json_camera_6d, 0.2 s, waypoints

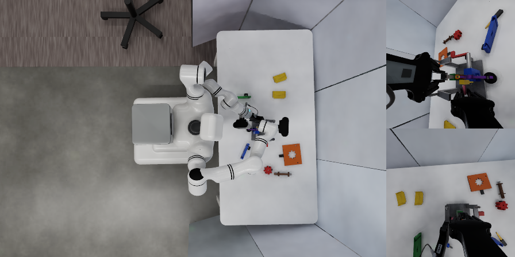R 430 8 1880, 25 4 97, -4 100 -3, 16. L 404 -38 1959, 67 31 67, -71 2 70, 10. Camera 2007, 0 -3 -100
{"right": {"position": [0.430, 0.008, 1.880], "rotation": [0.966, 0.026, -0.256, -0.036, 0.999, -0.035], "gripper": 0.016}, "left": {"position": [0.404, -0.038, 1.959], "rotation": [-0.207, 0.949, -0.237, -0.710, 0.021, 0.704], "gripper": 0.010}}

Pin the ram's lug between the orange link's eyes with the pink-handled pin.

{"right": {"position": [0.430, 0.008, 1.880], "rotation": [0.966, 0.026, -0.256, -0.036, 0.999, -0.035], "gripper": 0.006}, "left": {"position": [0.406, -0.037, 1.958], "rotation": [-0.220, 0.951, -0.218, -0.703, 0.000, 0.711], "gripper": 0.000}}
